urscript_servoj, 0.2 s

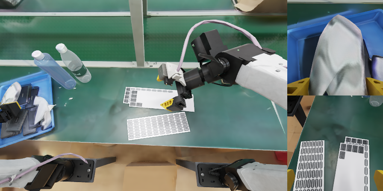R joints 22 92 68 -47 -49 -65, 265 -55 182, -9 79 -61, 99 11 -1, 93. L joints 69 103 49 -4 46 50, 244 607 67, 80 10 -59, 10 -99 -3, 61. Camera 70 -4 579, 41 3 -91, 3 -100 -2
servoj([0.3866, 1.6036, 1.1923, -0.8265, -0.8622, -1.1278]) # right
rq_move(2) # right
servoj([1.2009, 1.7895, 0.8545, -0.0663, 0.7979, 0.8748]) # left
rq_move(89) # left

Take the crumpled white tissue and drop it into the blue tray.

rq_move(1) # right
servoj([1.2122, 1.8537, 0.8289, -0.0073, 0.7878, 0.8433]) # left
rq_move(200) # left
